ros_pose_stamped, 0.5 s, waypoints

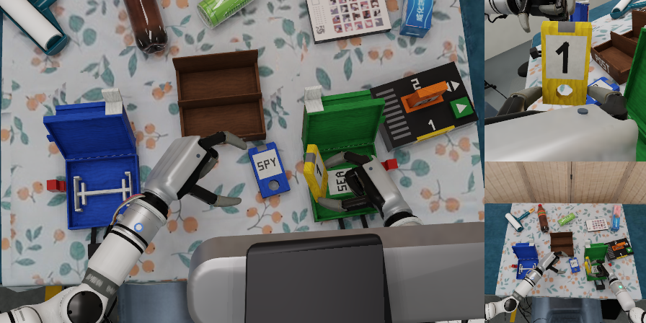R 345 -157 120, 13 97 -22, 92 -20 -34, 54, tips -9 66 129, -8 140 137, -14 92 79, -32 91 75, -51 96 71. L 365 -12 176, -17 -92 -36, 98 -18 0, 78, tips -4 50 136, -4 145 145, 8 87 85, 26 89 81, 44 95 78. Camera 203 -7 1102, 19 -1 -98, -8 -100 0
right_pose: {position: {x: 0.3447, y: -0.1569, z: 0.1196}, orientation: {x: -0.671, y: -0.398, z: -0.391, w: 0.489}}
right_gripper: {position: 0.0537}
right_thumb: {thumb_x: -0.0086, thumb_y: 0.0661, thumb_z: 0.1294}
right_index: {index_x: -0.0079, index_y: 0.1400, index_z: 0.1366}
right_middle: {middle_x: -0.0144, middle_y: 0.0915, middle_z: 0.0794}
right_ring: {ring_x: -0.0322, ring_y: 0.0911, ring_z: 0.0746}
right_little: {little_x: -0.0513, little_y: 0.0962, little_z: 0.0714}
left_pose: {position: {x: 0.3648, y: -0.0122, z: 0.1760}, orientation: {x: 0.632, y: 0.531, z: -0.434, w: 0.361}}
left_gripper: {position: 0.0777}
left_thumb: {thumb_x: -0.0038, thumb_y: 0.0504, thumb_z: 0.1361}
left_index: {index_x: -0.0036, index_y: 0.1451, index_z: 0.1446}
left_middle: {middle_x: 0.0080, middle_y: 0.0869, middle_z: 0.0855}
left_ring: {ring_x: 0.0256, ring_y: 0.0886, ring_z: 0.0808}
left_little: {little_x: 0.0442, little_y: 0.0950, little_z: 0.0780}

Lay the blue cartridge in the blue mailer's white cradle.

right_pose: {position: {x: 0.3435, y: -0.2707, z: 0.0911}, orientation: {x: -0.845, y: -0.308, z: -0.285, w: 0.332}}
right_gripper: {position: 0.0082}
right_thumb: {thumb_x: -0.0086, thumb_y: 0.0660, thumb_z: 0.1294}
left_pose: {position: {x: 0.3740, y: -0.0309, z: 0.1327}, orientation: {x: 0.803, y: 0.461, z: -0.283, w: 0.250}}
left_gripper: {position: 0.0841}
left_thumb: {thumb_x: -0.0038, thumb_y: 0.0506, thumb_z: 0.1361}
left_index: {index_x: -0.0035, index_y: 0.1449, index_z: 0.1447}
left_ring: {ring_x: 0.0256, ring_y: 0.0886, ring_z: 0.0809}
